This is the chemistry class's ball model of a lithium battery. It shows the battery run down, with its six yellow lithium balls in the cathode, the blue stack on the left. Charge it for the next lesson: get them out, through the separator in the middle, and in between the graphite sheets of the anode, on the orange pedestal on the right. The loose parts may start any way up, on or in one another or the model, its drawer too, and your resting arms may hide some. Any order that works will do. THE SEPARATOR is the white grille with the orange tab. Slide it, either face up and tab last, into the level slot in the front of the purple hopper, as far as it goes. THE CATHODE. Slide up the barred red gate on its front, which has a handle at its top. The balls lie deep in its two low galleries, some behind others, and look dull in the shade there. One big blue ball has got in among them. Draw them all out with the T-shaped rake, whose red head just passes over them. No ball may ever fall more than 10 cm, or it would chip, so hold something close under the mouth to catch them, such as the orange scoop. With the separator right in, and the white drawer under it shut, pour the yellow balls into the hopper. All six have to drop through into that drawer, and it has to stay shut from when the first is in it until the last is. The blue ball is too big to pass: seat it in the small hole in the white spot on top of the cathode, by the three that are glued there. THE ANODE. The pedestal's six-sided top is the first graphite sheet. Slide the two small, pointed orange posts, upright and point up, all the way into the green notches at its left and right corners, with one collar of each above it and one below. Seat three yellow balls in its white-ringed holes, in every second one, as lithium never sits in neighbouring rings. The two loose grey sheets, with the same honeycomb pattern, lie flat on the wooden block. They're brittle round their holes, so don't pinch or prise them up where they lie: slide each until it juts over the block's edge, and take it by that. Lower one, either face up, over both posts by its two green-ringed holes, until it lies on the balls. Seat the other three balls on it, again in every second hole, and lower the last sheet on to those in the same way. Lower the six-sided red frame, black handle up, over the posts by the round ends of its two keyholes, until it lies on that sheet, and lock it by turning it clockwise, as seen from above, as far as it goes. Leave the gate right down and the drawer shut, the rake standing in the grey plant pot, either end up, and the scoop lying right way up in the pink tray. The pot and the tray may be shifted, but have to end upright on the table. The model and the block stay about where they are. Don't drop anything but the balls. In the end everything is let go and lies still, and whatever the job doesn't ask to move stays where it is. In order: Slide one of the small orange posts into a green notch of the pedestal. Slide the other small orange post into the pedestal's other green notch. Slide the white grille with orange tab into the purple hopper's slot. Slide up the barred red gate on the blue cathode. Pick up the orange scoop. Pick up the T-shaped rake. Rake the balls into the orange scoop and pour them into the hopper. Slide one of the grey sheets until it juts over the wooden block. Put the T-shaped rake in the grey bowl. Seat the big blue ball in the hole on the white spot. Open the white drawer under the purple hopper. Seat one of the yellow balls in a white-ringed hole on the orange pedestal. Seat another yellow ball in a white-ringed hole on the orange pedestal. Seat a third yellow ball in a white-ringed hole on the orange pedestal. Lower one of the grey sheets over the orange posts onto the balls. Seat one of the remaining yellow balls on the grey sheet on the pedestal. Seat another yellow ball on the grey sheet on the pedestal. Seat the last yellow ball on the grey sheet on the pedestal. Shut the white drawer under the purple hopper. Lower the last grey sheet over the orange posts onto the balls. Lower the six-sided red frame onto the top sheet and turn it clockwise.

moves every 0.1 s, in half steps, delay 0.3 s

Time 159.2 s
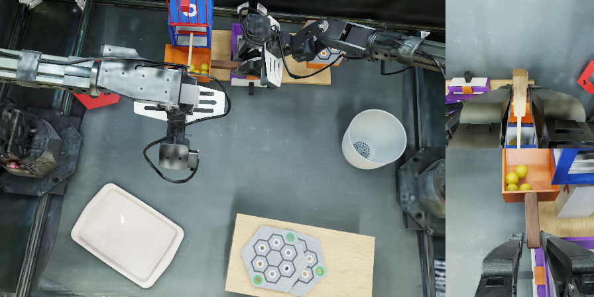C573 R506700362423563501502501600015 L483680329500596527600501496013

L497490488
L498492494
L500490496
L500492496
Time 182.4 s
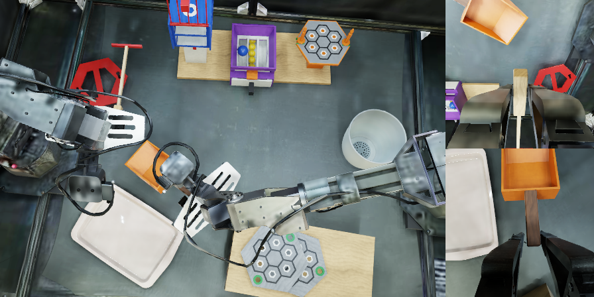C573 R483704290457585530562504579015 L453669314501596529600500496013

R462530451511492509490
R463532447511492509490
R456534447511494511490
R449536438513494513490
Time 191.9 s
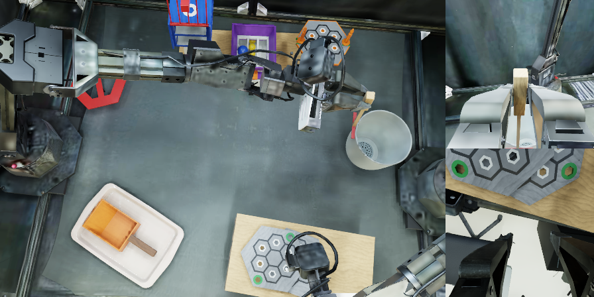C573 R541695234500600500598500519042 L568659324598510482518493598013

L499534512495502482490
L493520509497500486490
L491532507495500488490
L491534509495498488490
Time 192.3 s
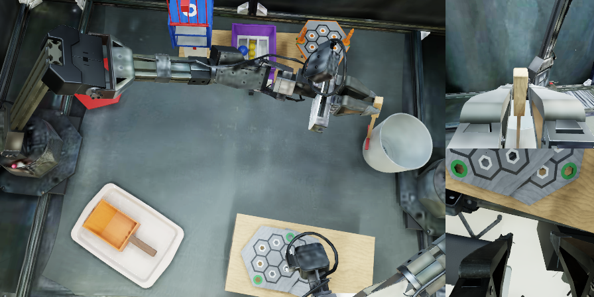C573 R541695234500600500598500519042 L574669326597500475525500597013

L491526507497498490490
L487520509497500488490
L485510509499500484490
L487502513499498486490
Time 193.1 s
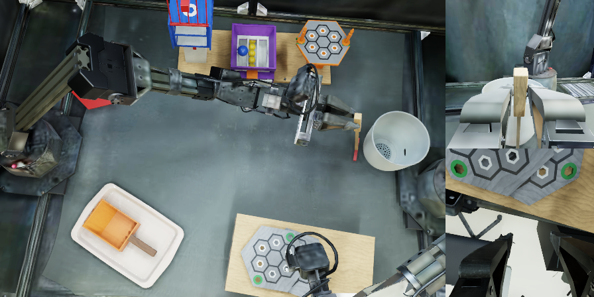C573 R541695234500600500598500519042 L571687325596491474526501597013

L490492519499496490490
L490494519499496490490
L488500519499498492490
L488502519499498492490
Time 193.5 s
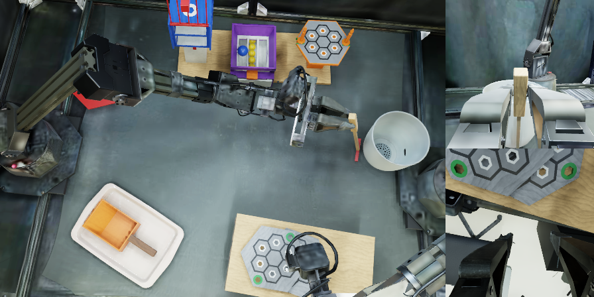C573 R541695234500600500598500519042 L569688326595483475526501597013

L488504519499496492490
L491502515500496494490
L493498515
L495498516
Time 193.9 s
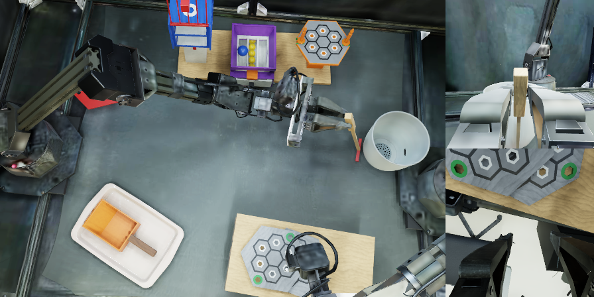C573 R541695234500600500598500519042 L568689326594478474526501596013

L497492512
L497498514
L497498512
L497494512502498500532
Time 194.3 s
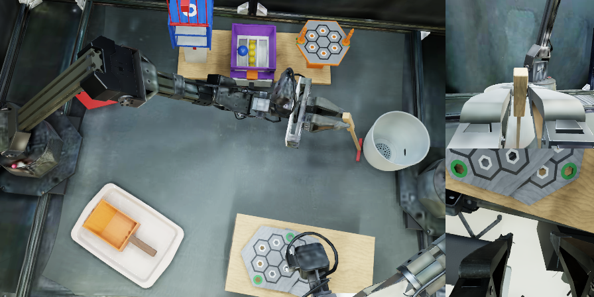C573 R541695234500600500598500519042 L567689326594477475526501597013

L497496514502498500532
L499490510502498498524
L500482502502500496506
L501484494
L501484492
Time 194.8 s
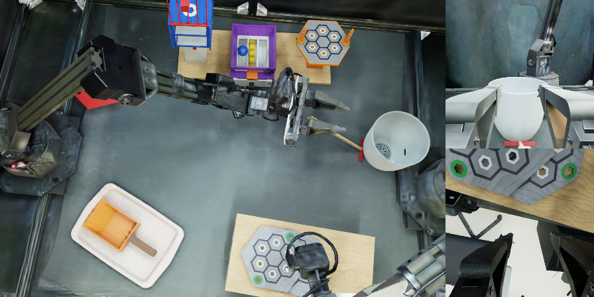C573 R541695234500600500598500519042 L567692328595479476524501597041

L501484494
L501486494
L501486492
L500488494
L500488498
L502490498
L502490500
L502492498
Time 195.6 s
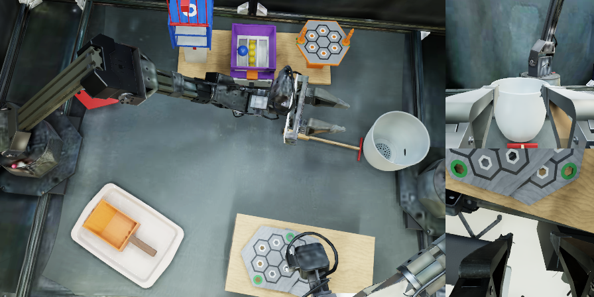C573 R541695234500600500598500519042 L567691329595479476524501597044

L500494500
L500494500
L502496498
hold
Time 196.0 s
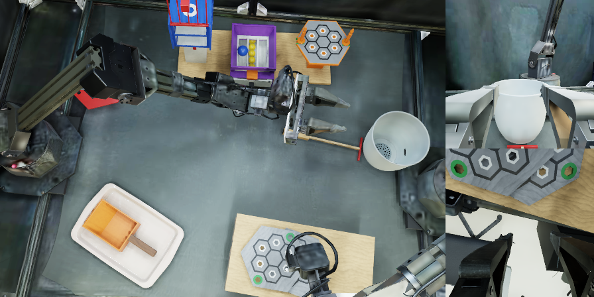C573 R541695234500600500598500519042 L567690329595478476524500597044

hold
hold
hold
hold
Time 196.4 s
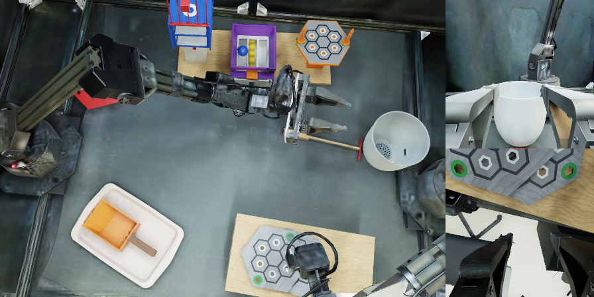C573 R541695234500600500598500519042 L567690329595478476524500597044

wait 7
R498514504 L485494509499496512500
R497528506 L471486514498492526500
R493532513 L456472524497486534494
R494530519 L448472528495484539494
R494522523 L441476533495480543491
R496518524 L437476537495478543494
R494514527 L433472540497476540492
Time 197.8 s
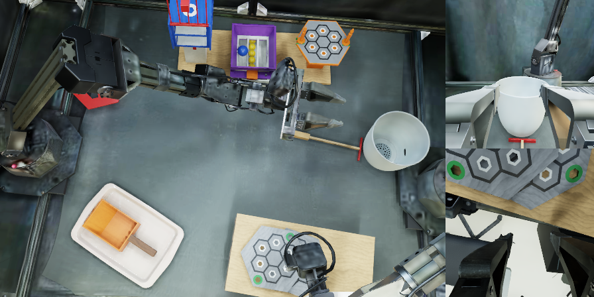C573 R541699235499600499598501520042 L561685331598494482518505598039

R494512527 L429474542497474538495
R497506516 L450490530498482526500
R497504510 L450490528496480524494
R499502510 L442490531496476528494
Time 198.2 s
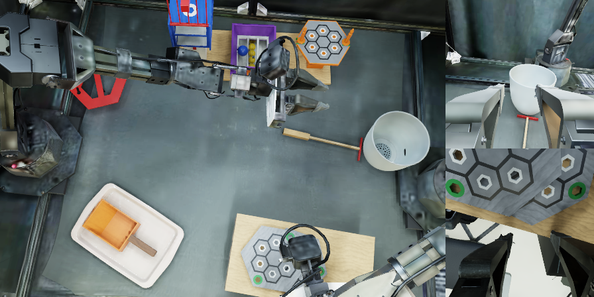C573 R540702239500600500598500519042 L551677336599516496503509600030

R499502508 L454494522496482524500
R499502510 L452490522496480524494
R499502510 L444492525496476526494
R499502508 L453496520496480520500
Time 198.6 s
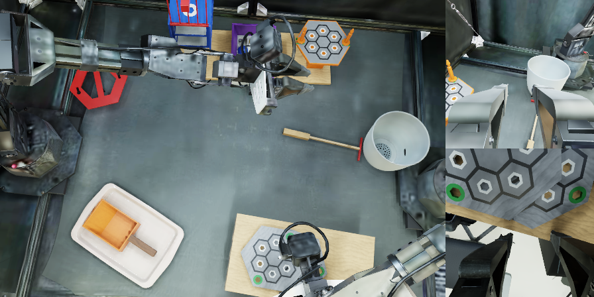C573 R540702239500600499598500520042 L543673341596527506491510599024

R499502508 L450492522494476521494
R500502504 L442492525494472525495
R498502504 L456492522500478520500
L456484524497476518495
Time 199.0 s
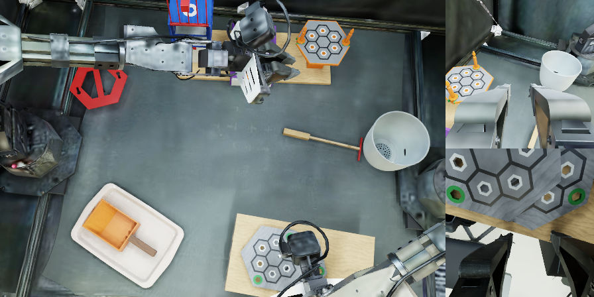C573 R540702239500600499598501519042 L535667345591538517477510597017

R500504504 L450478528496470518495
R498504502 L464480521497478514500
L460478525497476514500
L452478528495468516500
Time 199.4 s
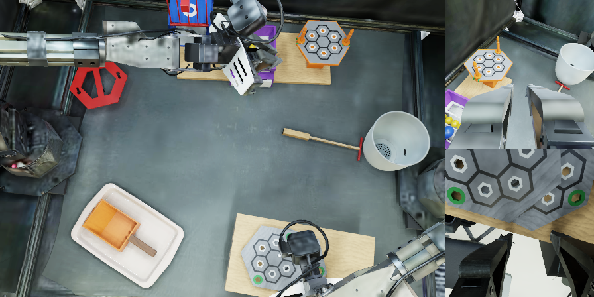C573 R540702240499600499598501519042 L526664349582549530461510592011

R500504502 L443470533494462519491
L443466533494460519491
L443468535493460517500
R500502504 L443470533493458517500
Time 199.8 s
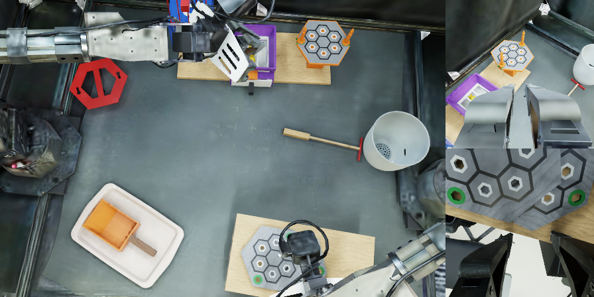C573 R540702240499600499598501519042 L516657354569558543443508582001

L447472533493458517500
L447472533493458515500
L450478532493456515500
L451482534493456515500
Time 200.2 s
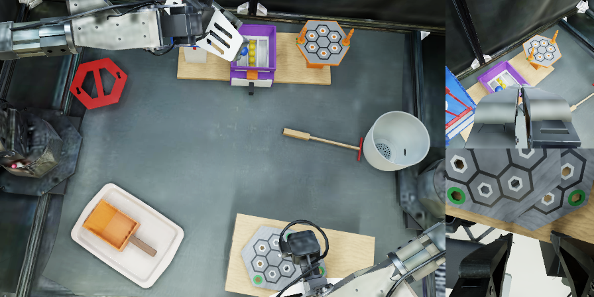C573 R540702240499600499598501519042 L505650359552566555424506565000

L456486532493456517500
L458490532493456517500
L457490536493454515500
L459492536493456513500
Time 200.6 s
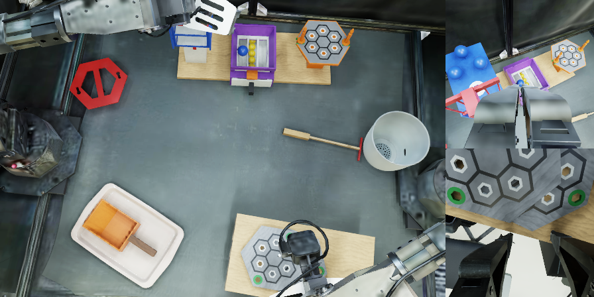C573 R540702240500600499598501519042 L496643363536571561412505546000

L474502530497468510500
L478506528497468510500
L482508526497468510500
L482510526497468510500
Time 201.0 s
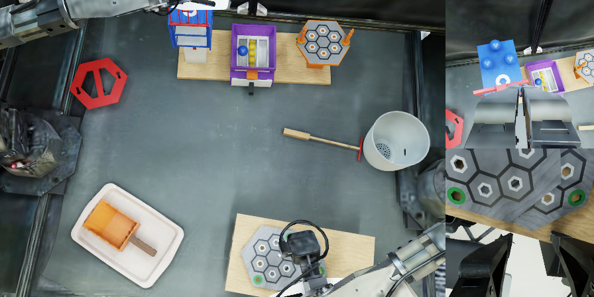C573 R540702240500600499598501519042 L488638366517576563403502523000

L488520521499478508500
L496528518500488506500
L499534516501492508500
L497538516501494508500
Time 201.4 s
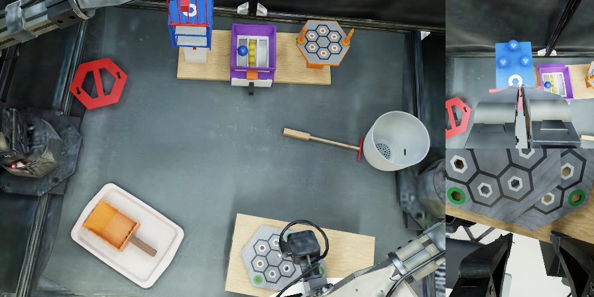C573 R540702240500600499598501519042 L484636368506577563400501508000

L497538514501494508500
L495534514501494508500
L497528512500494506500
L497522512500496506500
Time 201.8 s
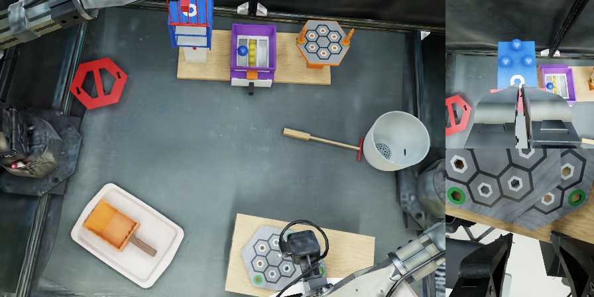C573 R540702240500600499598501519042 L485639368505578563400501507000

L495518512500496506500
L495516512500496506500
L497518512502496506500
L497514510502496506500
